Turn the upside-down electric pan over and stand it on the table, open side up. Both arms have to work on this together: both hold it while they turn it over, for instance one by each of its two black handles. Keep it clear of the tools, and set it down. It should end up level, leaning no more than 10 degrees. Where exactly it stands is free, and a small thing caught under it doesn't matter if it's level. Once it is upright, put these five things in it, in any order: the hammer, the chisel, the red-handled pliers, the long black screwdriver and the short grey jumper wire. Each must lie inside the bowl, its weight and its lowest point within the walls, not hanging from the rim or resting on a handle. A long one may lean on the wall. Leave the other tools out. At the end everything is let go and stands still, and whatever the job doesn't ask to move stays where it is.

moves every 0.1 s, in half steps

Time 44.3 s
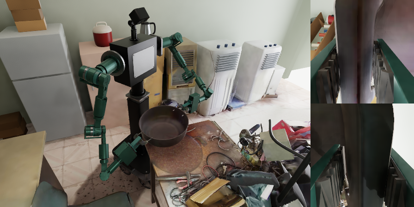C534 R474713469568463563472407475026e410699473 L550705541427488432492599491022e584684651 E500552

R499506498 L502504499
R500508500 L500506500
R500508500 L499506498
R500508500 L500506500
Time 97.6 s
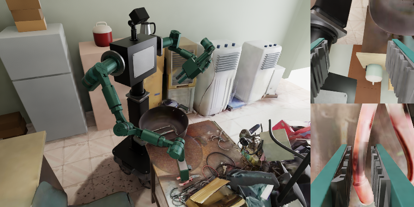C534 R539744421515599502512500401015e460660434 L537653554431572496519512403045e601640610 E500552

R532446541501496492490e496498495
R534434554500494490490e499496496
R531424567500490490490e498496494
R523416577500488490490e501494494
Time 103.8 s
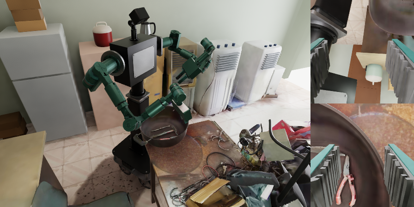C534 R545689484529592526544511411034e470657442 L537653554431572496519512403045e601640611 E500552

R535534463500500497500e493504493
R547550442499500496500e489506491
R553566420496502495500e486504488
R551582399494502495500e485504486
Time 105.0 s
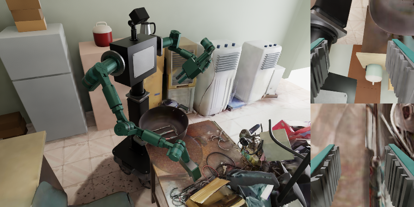C534 R552744415532595501545485412034e462659434 L537653554431572496519512403045e601640611 E500552

R476534456492500503500e494502495
R491512484e496502498
R498502497
hold
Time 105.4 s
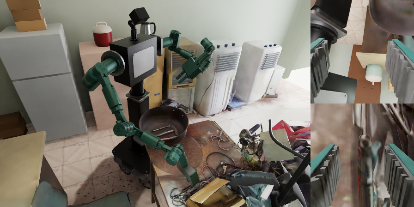C534 R549746411532595499546484412034e461660434 L537653554431572496519512403045e601640611 E500552

hold
hold
R502504499500500500492
R504510499500500500492
R504510499498500501494
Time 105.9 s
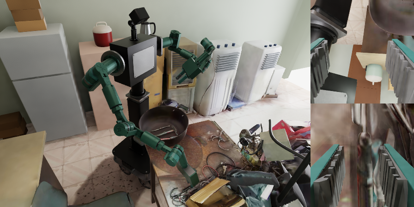C534 R549748411531595499546484413026e462659435 L537653554431572496519512403045e601640611 E500552

R504508502
R503508500
R504508499
R504508499
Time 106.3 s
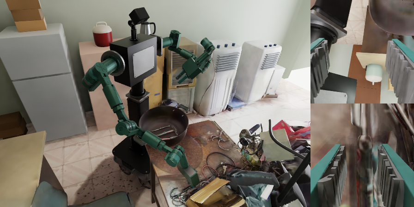C534 R550750411531595498546483413024e464659436 L537653554431572496519512403045e601640611 E500552

R503506500
R503506500
R504508499
R506508501
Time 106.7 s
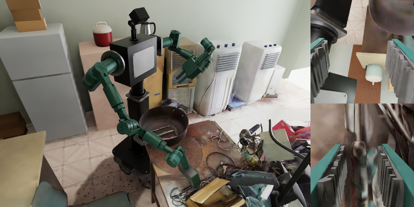C534 R552750410532595498545483412024e465658437 L537653554431572496519512403045e601640610 E500552

R504508502
R503508500
R500506500
hold
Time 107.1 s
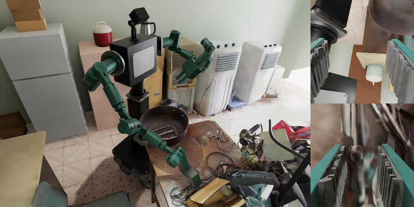C534 R553750410533594498545483412024e467657438 L537653554431572496518512402045e602640610 E500552

hold
hold
hold
hold
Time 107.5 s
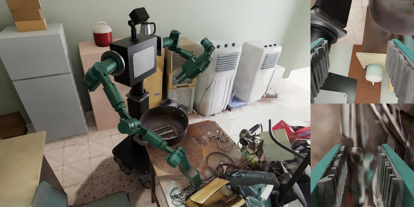C534 R553750410533594498546482413024e467657438 L537653554431572496519512403045e601640610 E500552

R500504503
R500504503
R501502502
R501504504
R500504503
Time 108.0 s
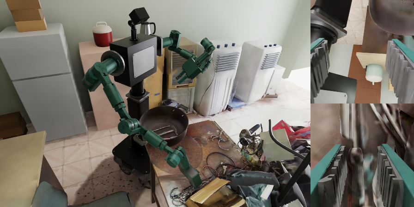C534 R553750410533594498545482413024e467657438 L537653554431572496519512402045e601640610 E500552

hold
R500504503
R500504503
R498502501500500500492
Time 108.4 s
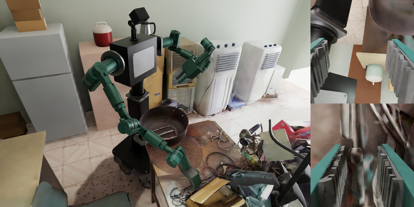C534 R553750410533594498545482413022e467657438 L537653554431572496519512402045e601640610 E500552

R498500501500500500492
R498502501501500502487
R497504502501500502488
R498492504496502508491
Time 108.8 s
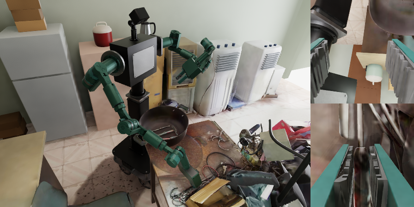C534 R553750410532595497545482413013e467657437 L537653554431572496519512402045e601640610 E500552

R497480502492502516495
R498480501493498515495
R491488494497498507495
R483496490
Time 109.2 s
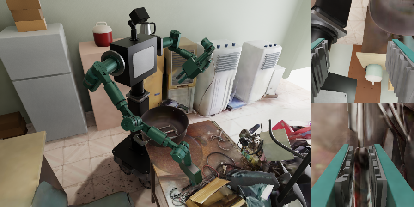C534 R551747411524597494547483414012e470654438 L537653554431572496519512403045e601640611 E500552

R475500486
R472502485
R475502486
R476500488
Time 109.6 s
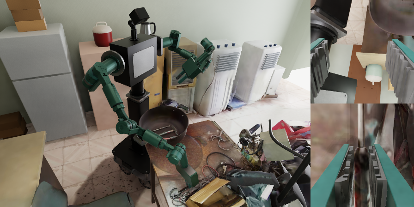C534 R545747408524597494548483414012e464657434 L537653554431572496519512403045e601640611 E500552

R479500488
R481500491
R485500493
R491490494502500496490
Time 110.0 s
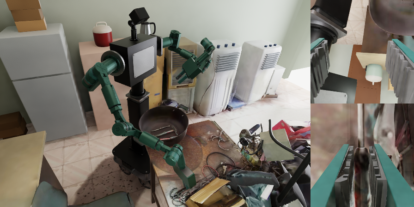C534 R542747406524597494548483414012e459658431 L538653554431572496519512403045e601640611 E500552

R495478496504502492490
R495474496504502492490
R494474495504500492490
R492474496504500492490
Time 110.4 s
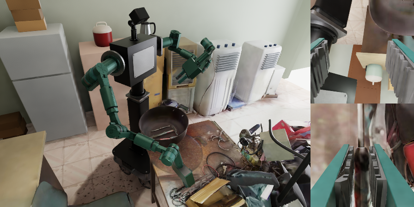C534 R541741406530595497546483413012e453660427 L538653554431572496519512403045e601640611 E500552

R493478497504500495490
R496492498
hold
hold
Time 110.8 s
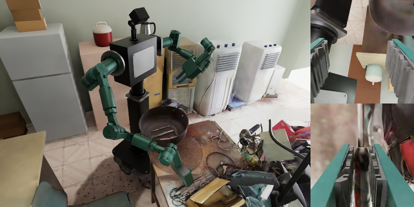C534 R540739405531595499546484413012e450660426 L538653554431572496519512403045e601640611 E500552

hold
R508490514502500499490e500500500
R523466555508496497490e507498503
R534436606516490498490e516494506
R534408646522484499490e526490509
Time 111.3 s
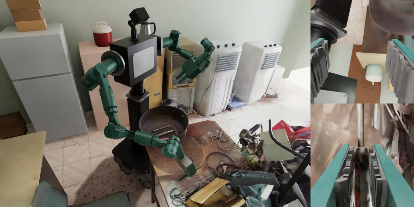C534 R545729421532594508550490414012e452659427 L537653554431572496519512403045e601640611 E500552

R520388675523478501490e530486511
R497378684519474506490e535484511
R468378678514470509490e538482515
R441388658510470510490e534482513
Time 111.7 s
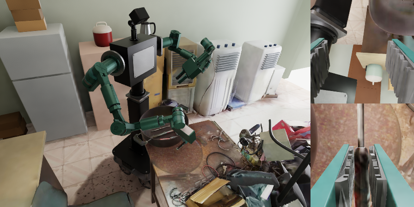C534 R542703460524593527566505425012e459655429 L538653554431572496519512403045e601640611 E500552

R425406628503470510490e528482512
R425428594497474510490e525484511
R434450562494480509490e520488508
R459472532496488505490e512492506
